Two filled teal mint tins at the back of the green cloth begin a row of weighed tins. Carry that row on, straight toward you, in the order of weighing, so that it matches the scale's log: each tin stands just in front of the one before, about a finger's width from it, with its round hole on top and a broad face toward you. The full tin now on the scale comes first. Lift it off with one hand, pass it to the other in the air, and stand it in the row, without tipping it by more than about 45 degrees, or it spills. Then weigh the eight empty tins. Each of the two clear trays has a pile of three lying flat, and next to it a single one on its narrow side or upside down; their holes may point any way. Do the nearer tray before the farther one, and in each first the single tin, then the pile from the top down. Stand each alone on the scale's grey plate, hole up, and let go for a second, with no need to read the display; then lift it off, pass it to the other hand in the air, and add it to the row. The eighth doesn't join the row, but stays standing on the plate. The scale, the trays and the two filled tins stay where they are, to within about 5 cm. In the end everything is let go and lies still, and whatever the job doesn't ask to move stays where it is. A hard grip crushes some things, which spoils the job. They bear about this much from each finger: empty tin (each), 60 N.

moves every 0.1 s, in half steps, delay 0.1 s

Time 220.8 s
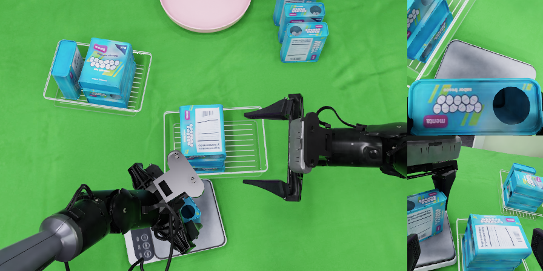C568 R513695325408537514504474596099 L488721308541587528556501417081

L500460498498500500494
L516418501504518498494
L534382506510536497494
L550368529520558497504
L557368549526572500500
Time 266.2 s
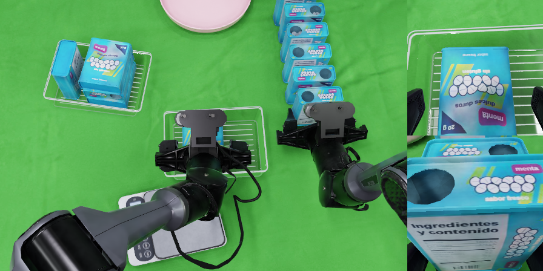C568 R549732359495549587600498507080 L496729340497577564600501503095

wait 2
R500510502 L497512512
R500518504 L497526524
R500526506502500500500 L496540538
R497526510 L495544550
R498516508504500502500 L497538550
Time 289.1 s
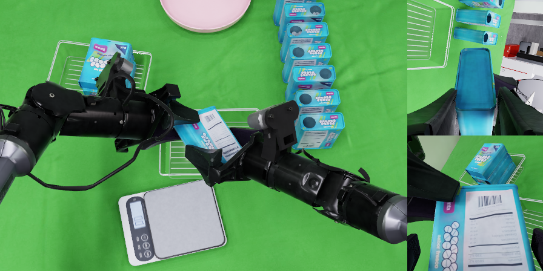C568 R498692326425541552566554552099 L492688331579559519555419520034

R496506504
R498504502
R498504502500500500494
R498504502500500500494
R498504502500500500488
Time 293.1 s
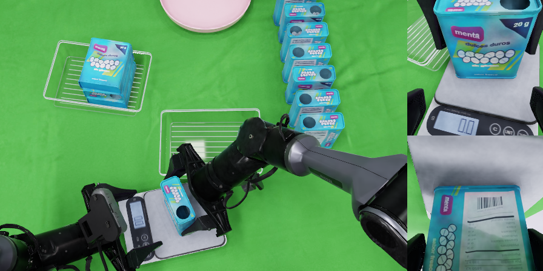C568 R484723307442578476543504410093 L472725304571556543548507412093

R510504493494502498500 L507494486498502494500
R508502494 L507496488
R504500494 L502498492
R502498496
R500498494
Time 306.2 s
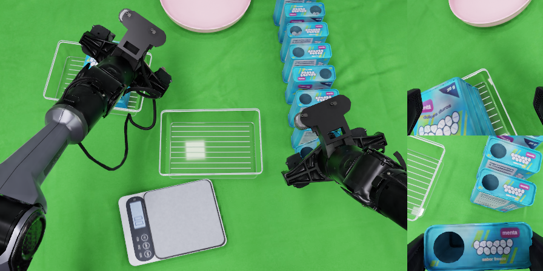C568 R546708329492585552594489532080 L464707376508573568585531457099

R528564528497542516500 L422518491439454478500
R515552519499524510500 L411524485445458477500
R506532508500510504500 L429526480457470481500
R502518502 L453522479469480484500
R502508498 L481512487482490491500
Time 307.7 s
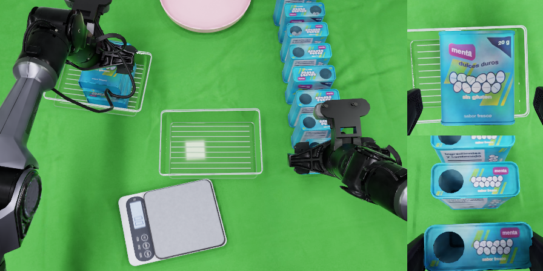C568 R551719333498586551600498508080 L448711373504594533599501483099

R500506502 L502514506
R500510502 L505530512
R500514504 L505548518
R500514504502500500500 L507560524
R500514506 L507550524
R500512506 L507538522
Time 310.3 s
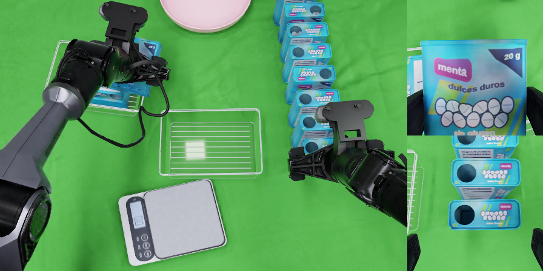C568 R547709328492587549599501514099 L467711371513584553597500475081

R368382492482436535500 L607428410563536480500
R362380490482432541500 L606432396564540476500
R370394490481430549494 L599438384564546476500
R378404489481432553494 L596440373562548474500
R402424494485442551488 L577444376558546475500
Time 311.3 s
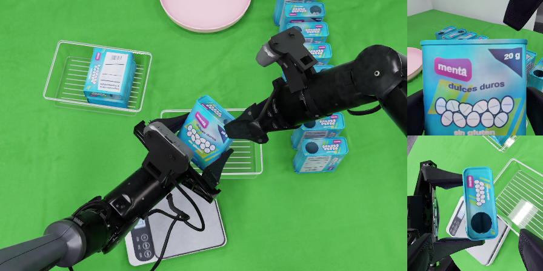C568 R511679329430571507557551564073 L499694331563526573574507433081

R492484498502496506489 L500486492506502498500
R492486498502496506494 L498490496
R492486498502496504500 L498492496
R492488498 L498492496
R494490498 L498494498
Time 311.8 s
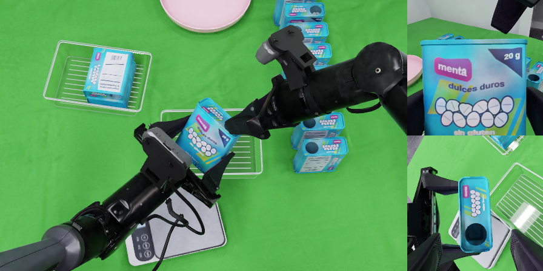C568 R510678329428569507556552565060 L500693330565523573573508432081

R496492498 L498496498
R496496498
hold
hold
hold
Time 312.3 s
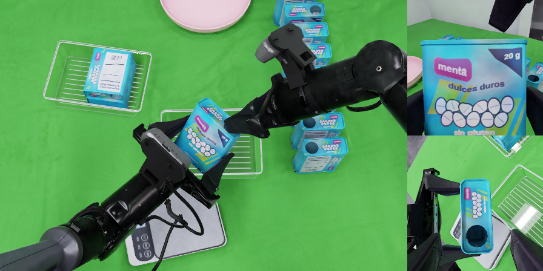C568 R510677329427569506555552566060 L499692329565523573573508432081

R488512501
R476524501
R462538502
R454546505
R456548505
R462544506
R478528505
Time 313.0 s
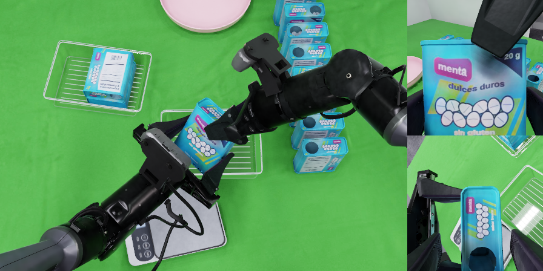C568 R502684329427569505554552566060 L499692329565523573573508432081

R490516503
R498508502
R500508502
R500508500500502500494
R500506500500502500494
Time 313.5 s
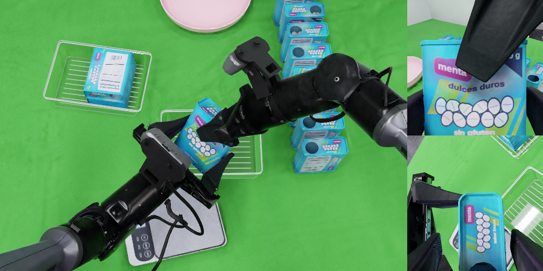C568 R500686330427568505554552566059 L499692329565523573573508432081

R500506500500502500488
R500502502500500500488
R500502502500500500488
R500500500500500500488
R500500500500500500488
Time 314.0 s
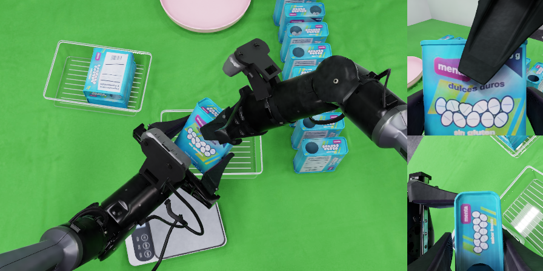C568 R500687330427568505554552566039 L499692329565523573573508432081

R500498500500500500489
R500500500500500500491 L500500500500500500519
R500500500500500500494 L500500500500500500519
R500500500500500500494 L489496487500500500512
R500500500500500500504 L476496473
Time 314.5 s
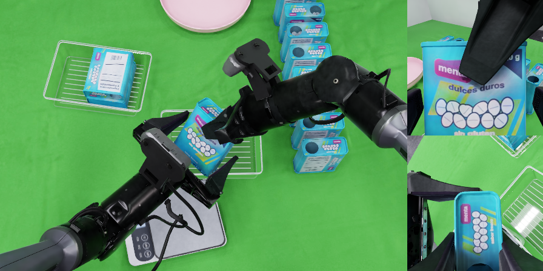C568 R500687330427568505554552566033 L499692329565522573573508432098

R500504498504498496500 L461494454
R498510494508496492500 L451492443
R503516486521490481500 L452522423488498501500
R509522480534486472500 L457556409478494501500
R505546456540474464500 L457596405466486504500
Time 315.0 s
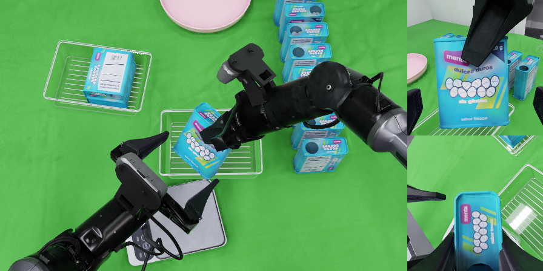C568 R499689328431572507555545571033 L491691317565524572573508432099

R496568438544466459500 L453616411460478506500
R472588424540460462500 L446620429463470512500
R455596421538456466500 L441620440467464516500
R440580434533462478500 L457602453479466519500
R435568446531468488500 L474580462491472520500
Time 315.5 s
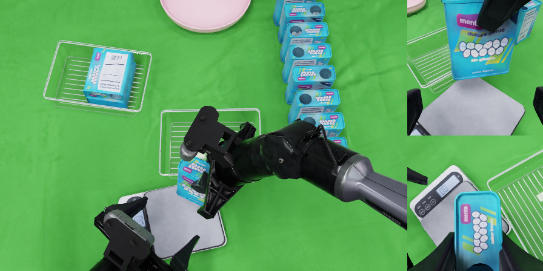C568 R495705313449585511538511592033 L482713299552545573582498443099

R452556471520480495500 L496554468501482518500
R469548488514488499500 L510538469507490514500
R486538501508496500500 L507524476509494513500
R496528504 L501516482509496511500
R498514504 L494510492506496506500
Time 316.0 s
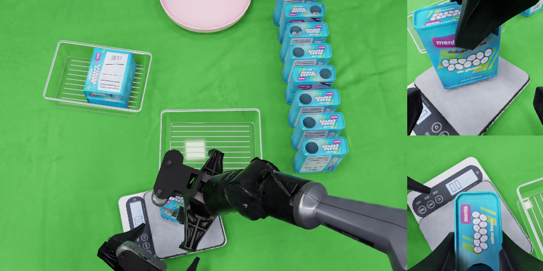C568 R487716307451586514527499596033 L482722292541548577586508450099

R498504502 L494508498502496504500
R500502502500500500527 L496506500
R500502500500500500527 L498506500
R500502500500500500516 L498508500
L498508498
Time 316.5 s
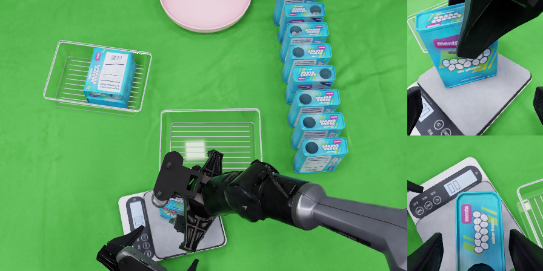C568 R487717308451586515526499596058 L482722292539547579586510451099

L500506498
L500504498
hold
L498504500
L500504500
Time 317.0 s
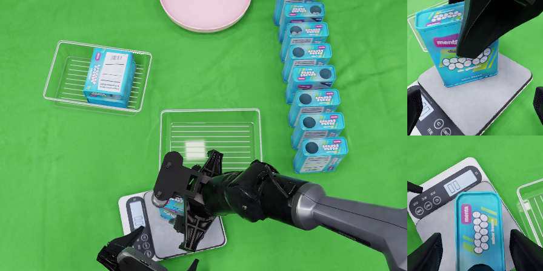C568 R487717308450586515527499596059 L482722292539547579587511451099

hold
hold
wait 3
R510482497
R522464493
R535438490
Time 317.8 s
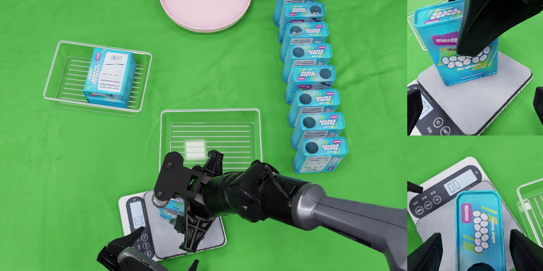C568 R487717307450586515526498596059 L482723292538548579587511451099

R545420489
R562398496506498502500
R576382504512496505500
R590368507520490505540 L501500510498490498500
R598362508528482506540 L507500522496482494500
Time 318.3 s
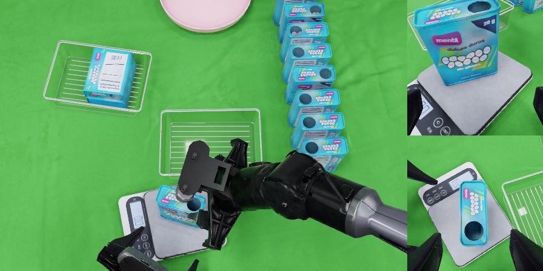C568 R497698307447583518525495597066 L482723292538548579587511451099

R598372504532482504526 L510502537493470490500
R592382499534482504506 L509504545489460487500
R570412494524488503500 L504504534490468491500
R554436493518492503500 L499504520492478496500
R532462494510496503500 L496504508496488498500
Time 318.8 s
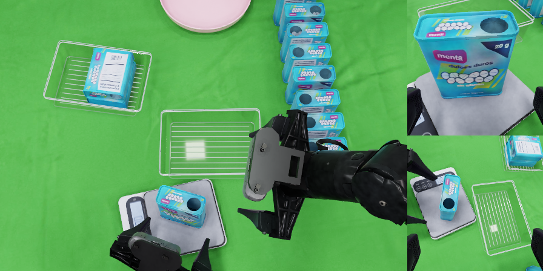C568 R514674308441575528515475596099 L485723298527549583595502468099

R516478497 L496502504498494500500
R508490496 L496500502
R506494496 L496500500
R506494496
R506494496
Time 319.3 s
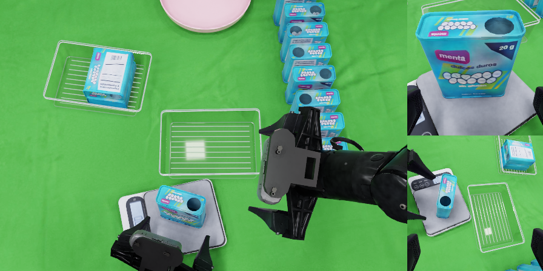C568 R516671308440574530514472595099 L485723299524550583596502471099

R504496498
R502496498
hold
hold
hold
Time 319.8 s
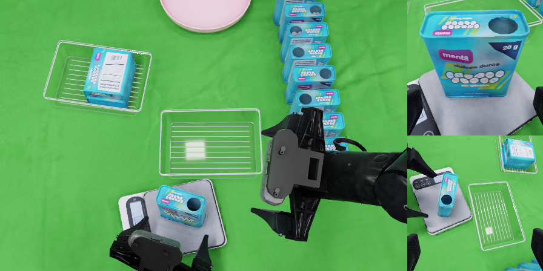C568 R517671307440574530514473595099 L484723299523551583596502472099

hold
L503508514
L506514526
L514524541
L521528547
L521528545
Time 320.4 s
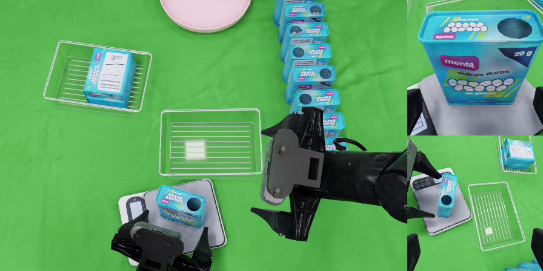C568 R517670307440574530514473595099 L485726304521551583596503474099

L520524541
L515514525
L511506513
L508502502502502498494
L506500500502500498494
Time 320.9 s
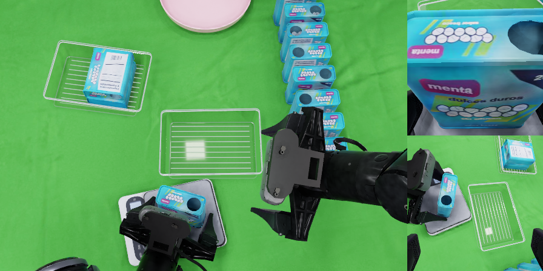C568 R517670307440574530514473595099 L486730310522552583596503473098

L506500502502500498488
L506498502502502496488
L506498500502502498488
L502498500502500498488
L500484500500500500488
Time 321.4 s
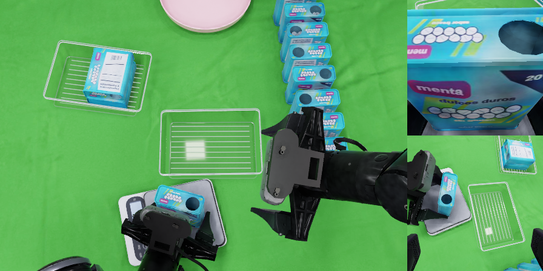C568 R517670307440574530514473595099 L487730310522551583596502473081

L500468500500500500494
L512450505498510508494
L520442507495520518494
L539438516490538529504
L551438523488554537500
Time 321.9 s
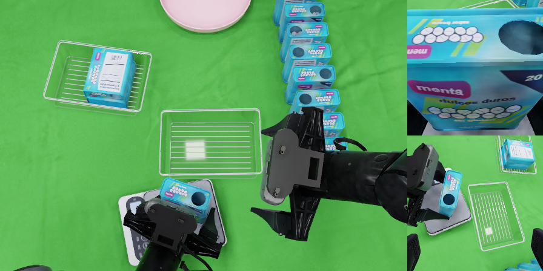C568 R517670307440574530514473595099 L490722311526552581594506466081

L555438523490566539500
L553440519490574539500
L547440515494580534500
L543438513494584530500
L532444508497584524500
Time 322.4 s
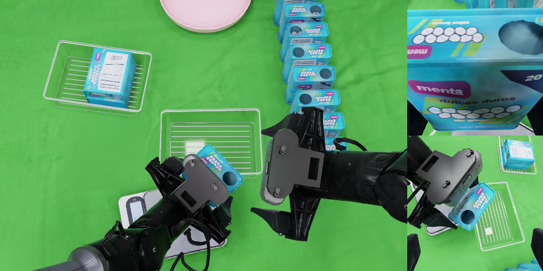C568 R517670307440574530514473595099 L500710317544566561567521429081

L526446506497586522500
R493504510 L518450503497588514500
R485508517 L512454503495586510500
R472516534 L500468496498580508500
R461522550 L494474494498572504500
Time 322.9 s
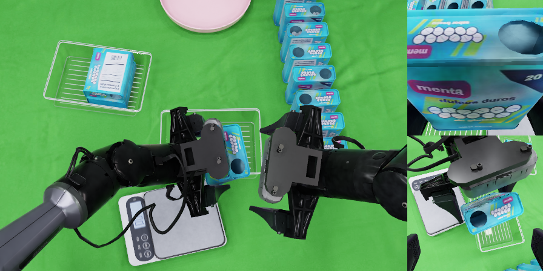C568 R516671308440574530513473595099 L503700323562573530516526405081

R465518544 L491478489500556502500
R476512533 L491480485502544500500
R489506517 L495486484500528500500
R493502512 L499492486498516498500
R495502510 L501494488498508498500
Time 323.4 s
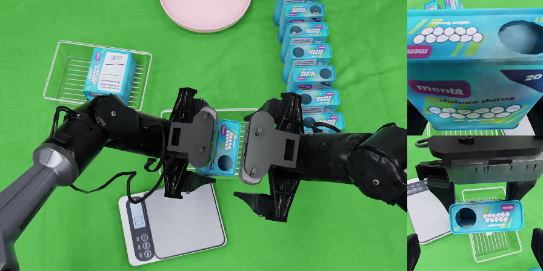C568 R511673314440574529513473595099 L501696324567573512487528405081

R495502510 L501496488498506498500
R496504508 L501494488496506498500
R496502508 L501494488496504498500
R498502506 L503494490
R500502504 L502494494
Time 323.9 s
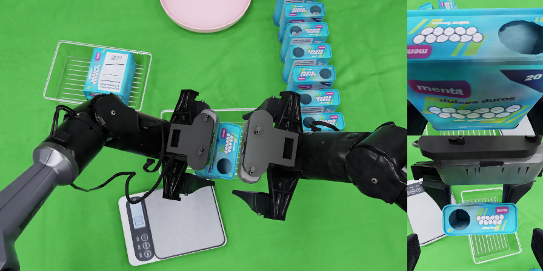C568 R511674314440574530514473595099 L502696323567573510484527405081

L502494498
L502494498
L500496500
hold
hold
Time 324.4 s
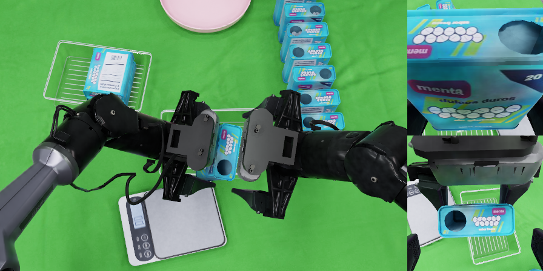C568 R511674315440574530514473595099 L502696322568573509484526405081

R492512506498500498500
R485524511
R475534515
R467538516
R467538512
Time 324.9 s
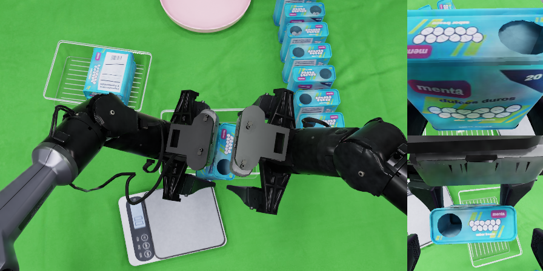C568 R508677318441575530515473595099 L502696322568573509484526405081

R471538508
R482526501
R490514495
R496506492498498500494
R498504492498498500494
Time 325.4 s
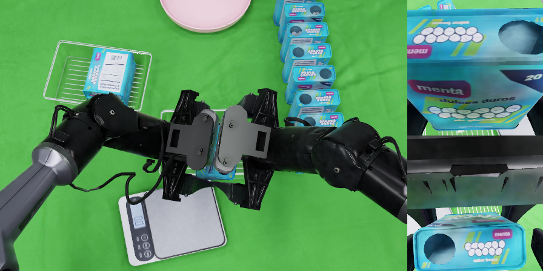C568 R504682320440574530515473595098 L502696322568573509484526405081

R498506492498498500488
R498506492498498498488
R500504494498500498488
R502504498500500498488
R502502500500500498491 L500500500500500500519
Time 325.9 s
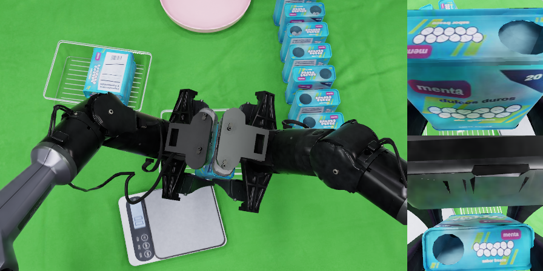C568 R504682319440574529514474595081 L501696323568573510485526405081

R502502500500500498494 L500500500500500500519
R502502500500500500494 L488488497500500500512
R502500500500500500504 L474476496
R504504500496504500500 L458462496
R508506500494506500500 L444456497498498504500
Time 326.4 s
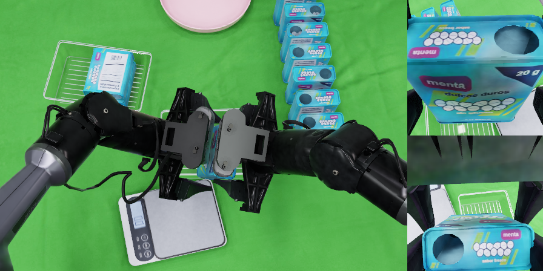C568 R504683319441575529514473595080 L500693322569572510485527405099

R528518498484522499500 L440484535494474508500
R546530495476534499500 L438516571489452509500
R573540486466552498500 L434540600487432509500
R587540479462562500500 L427552616487420509500
R598548474462570498500 L421552620488414505500
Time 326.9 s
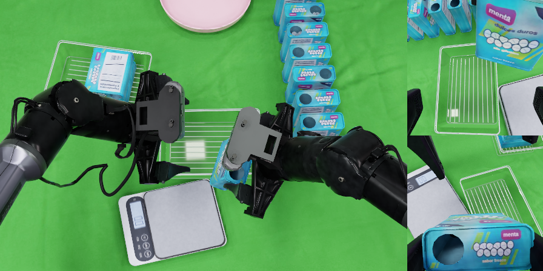C568 R512689317448580530534488593080 L488692331562575521508521403099

R602554474464574494500 L419548617488414503500
R603560484469576490500 L417542611490414499495
R604564496475578489500 L416538605492414498495
R603566512481580487500 L414542599492414496500
R603566524487582487500 L414546597494414494500
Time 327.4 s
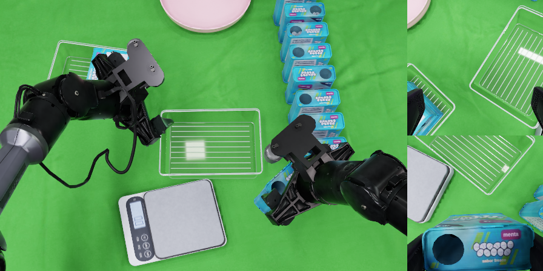C568 R532702312470590532576503565080 L473701351541580545561513422095

R596562534491580489500 L408558595496416492500
R592564541493576490500 L404568595499416490500
R572558540496562494500 L409572589503424488500
R556554537500550496500 L415568581509432486500
R533538524502528500500 L438548565513450487500
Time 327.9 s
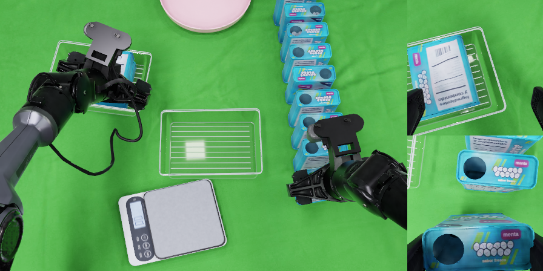C568 R549715318495594534598499518080 L456715367515581556594506467095

R515526515502514500500 L457528552513466487500
R504512508 L478508535512482493500
R502506506 L491498523510492497500
R502502504 L499496516508498498500
L501498514
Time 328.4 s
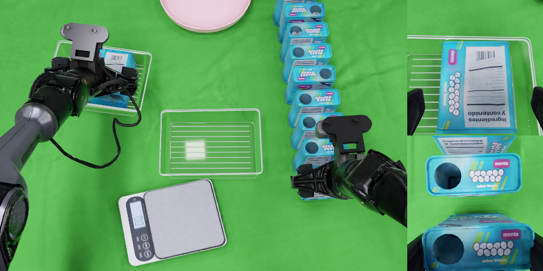C568 R552719320499594535600498508080 L448720373507578562599501488095

L501498512
L499500512
L499498510
L500498506
hold
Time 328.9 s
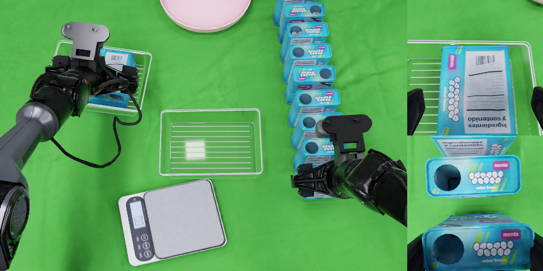C568 R552719321499594535600498508080 L448720374507577563599501488095

hold
hold
hold
R500510502 L501514510
R498520504502500500500 L505526522
R498526506 L504540534
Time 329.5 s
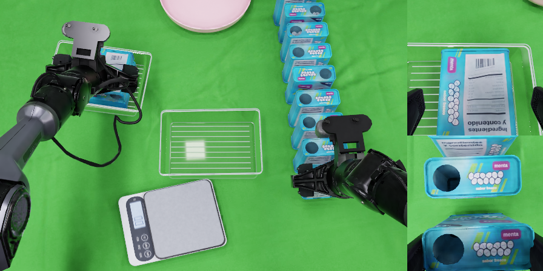C568 R552720321499594535600498508080 L449721375507577564599501487095

R498526508504502502500 L504548538
R498516506 L504544536
R498506504 L504538534
L503522522
L501510510
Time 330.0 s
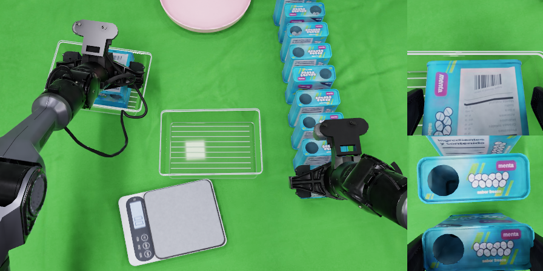C568 R552723322498593537600499508080 L450730382507577563599501487095

R500500498500500500520 L500500502500500500494
R500500498498500500520 L500496502500500500494
R500500498498500500512 L500496502500500500488
L500498500500498500488
L500502498498498500488
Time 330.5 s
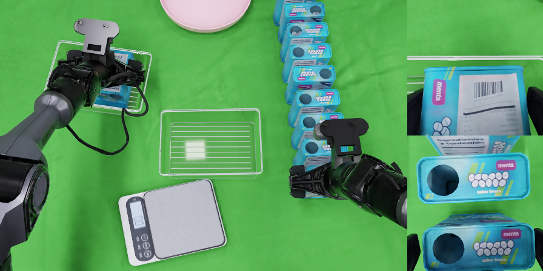C568 R552723322498593537600499508099 L450731384507577564599502487083

L500502498498498500491
L498502498498500500494
L498502498498500500494
L498502498500500502504
hold
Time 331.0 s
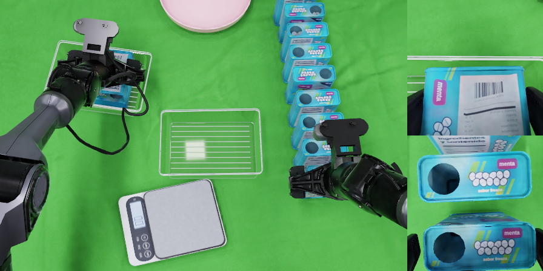C568 R552724321498593536600499508099 L450731384507577564599501487081

R500482494 L500482498
R501466488 L500462498
R499446482 L509446480493488488500
R499436478 L518432467488478473500
R485434487508488502500 L533432442478464459500
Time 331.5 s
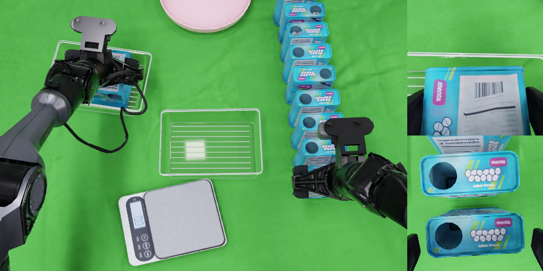C568 R553719320499593536600499506099 L449727382506579561600499491081

R472436496514478503500 L545442422471456448500
R450424505524464503500 L554456401463452446500
R438412506532454502500 L555466389457452445500
R424398496538442500500 L557474377453454445500
R417390487542436498500 L560478371451456447500
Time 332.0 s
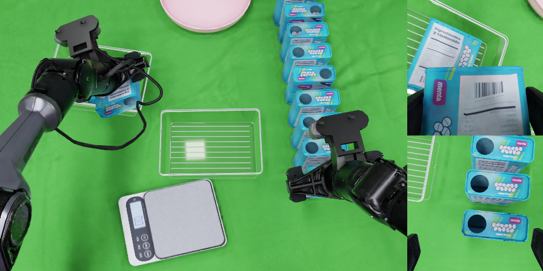C568 R545705319489588546597498525099 L457716365516587547592470526081

R411396473544432495500 L566486366449458447500
R410406463547430493500 L570492362447460447500
R410414461548432497500 L572498362445462447500
R408416463548434501500 L574502364443464449500
R414420467544442507500 L574506372443464449500
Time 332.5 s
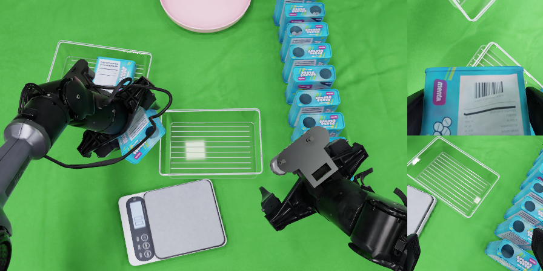C568 R528687313467574559575482564099 L470712339537590523565458564081

R422424469539450510500 L573508378443464449500
R445438477529464510500 L571510390445462449500
R461452482521476509500 L568510398445460451500
R477466489512486507500 L561516413445456453500
R484476493508490506500 L557520423446452457500
